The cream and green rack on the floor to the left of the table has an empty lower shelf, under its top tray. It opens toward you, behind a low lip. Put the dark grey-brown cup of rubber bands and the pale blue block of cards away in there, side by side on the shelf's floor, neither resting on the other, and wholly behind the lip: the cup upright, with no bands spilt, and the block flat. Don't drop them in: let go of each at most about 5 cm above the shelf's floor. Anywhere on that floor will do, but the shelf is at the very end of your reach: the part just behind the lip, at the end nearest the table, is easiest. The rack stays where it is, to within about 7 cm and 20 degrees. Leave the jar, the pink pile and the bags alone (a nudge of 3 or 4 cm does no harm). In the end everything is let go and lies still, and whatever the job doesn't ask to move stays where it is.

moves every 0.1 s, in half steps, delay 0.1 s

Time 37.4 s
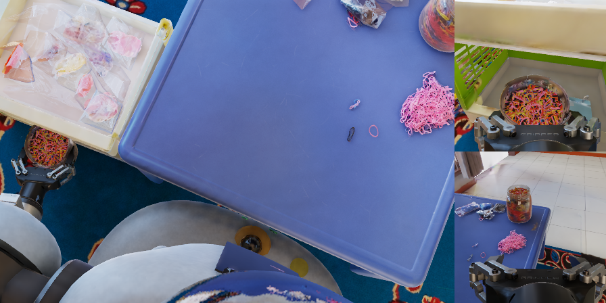C581 R604705254512558581599500485104e536668125 L406814307509555583599500489091e411689211

L515506569502496499490
L509506569500494500490
L510508567500494500490
L511506569501494502490
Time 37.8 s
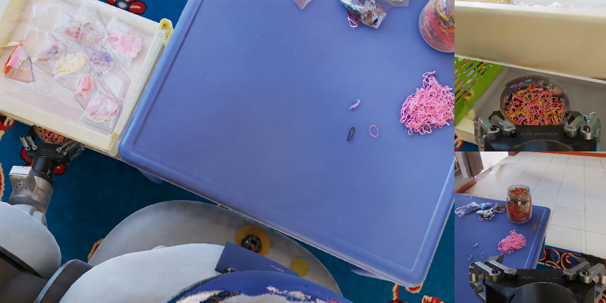C581 R604705254512558581599500485104e536668125 L409816320506555583600499493091e414693218

L509508565
L507504542
L502516529500498500490
L501528521
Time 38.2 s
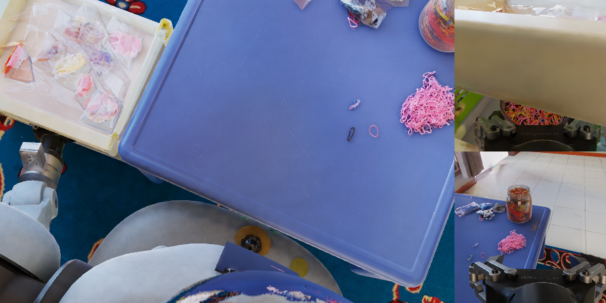C581 R604705254512558581599500485104e536668125 L411817329504555583600500495091e417696225

L503526520
L503524514
L500524504
L501522502
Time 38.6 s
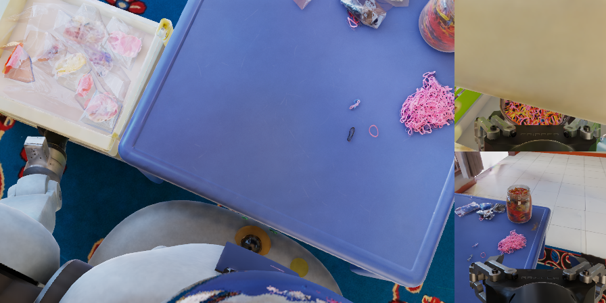C581 R604705254512558581599500485104e536668125 L411823333504555583600500495091e421699233

L500512500
L500512500
L500512500
L501514504
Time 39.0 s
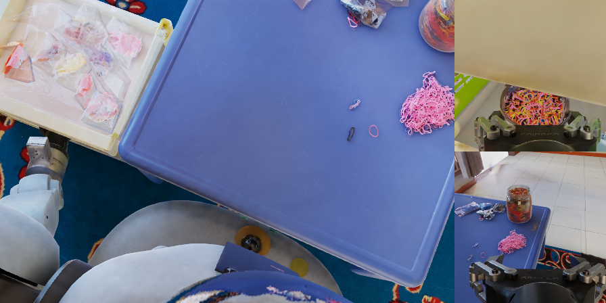C581 R604705254512558581599500485104e536668125 L411825333504555583600500495091e424700239

L501514502
L499514503
L497510499
L497504499
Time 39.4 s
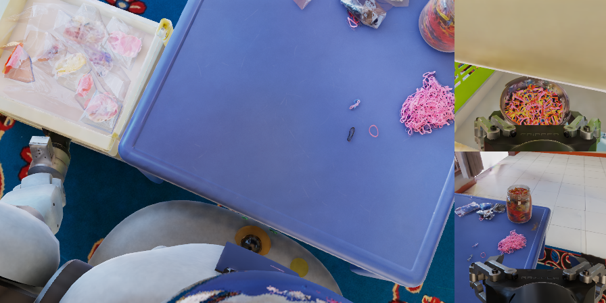C581 R604705254512558581599500485104e536668125 L412827334504555583600500495091e427700246

hold
hold
hold
hold
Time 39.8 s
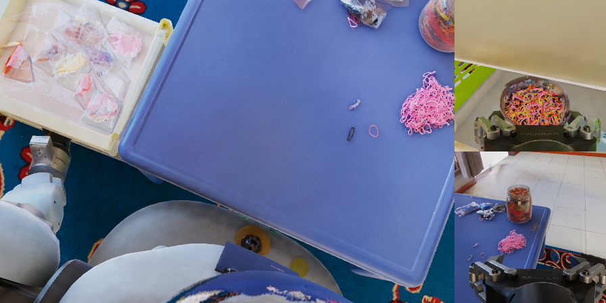C581 R604705254512558581599500485104e536668125 L411827334504555583600500495091e427701246

L499500498500498500514
L500500500500498500513
L500500500502500499511e505500509
Le504500511
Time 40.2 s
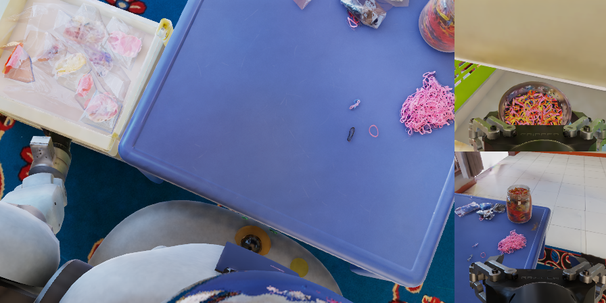C581 R604705254512558581599500485104e536668125 L412827334505555584600500495103e427701246

L495504498e499500498
Le496500489
Le497500491
L500494483e481498449
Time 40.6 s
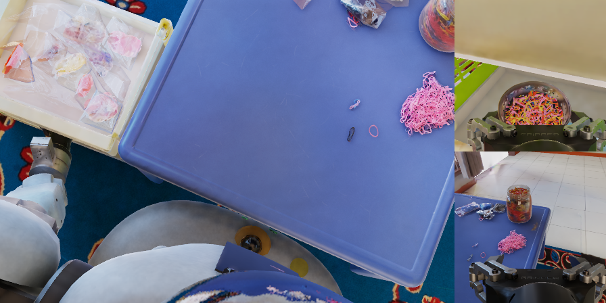C581 R604705254512558581599500485104e536668125 L411827334504555583600500496103e427701247

L498490467e472496419
L501484446
L502480442
L502470444
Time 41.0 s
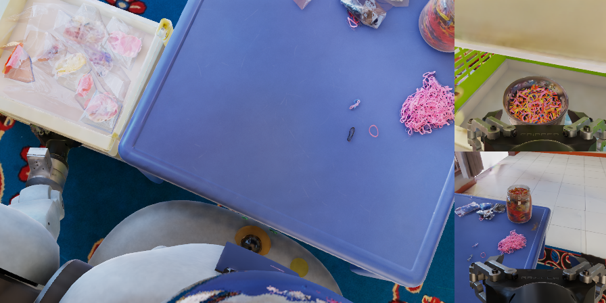C581 R604705254512558581599500485104e536668125 L410825325503555583600500496103e422699232

L501466446
L502454444
L501444440
L501436434
